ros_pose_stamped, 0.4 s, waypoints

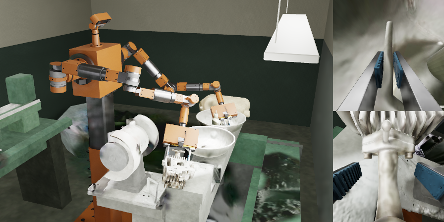R 601 -351 132, 9 -69 -72, -93 -31 18, 88. L 711 359 30, 42 -62 -66, -88 -45 -15, 15. Camera 1031 -1678 880, -32 88 -34, 94 34 0
right_pose: {position: {x: 0.6007, y: -0.3508, z: 0.1317}, orientation: {x: 0.772, y: -0.515, z: 0.244, w: 0.282}}
right_gripper: {position: 0.0880}
left_pose: {position: {x: 0.7108, y: 0.3588, z: 0.0300}, orientation: {x: 0.760, y: -0.503, z: 0.382, w: 0.156}}
left_gripper: {position: 0.0147}

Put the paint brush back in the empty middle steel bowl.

right_pose: {position: {x: 0.5976, y: -0.3304, z: 0.1558}, orientation: {x: 0.773, y: -0.514, z: 0.243, w: 0.281}}
right_gripper: {position: 0.0874}
left_pose: {position: {x: 0.7101, y: 0.3584, z: 0.0600}, orientation: {x: 0.760, y: -0.503, z: 0.382, w: 0.155}}
left_gripper: {position: 0.0000}
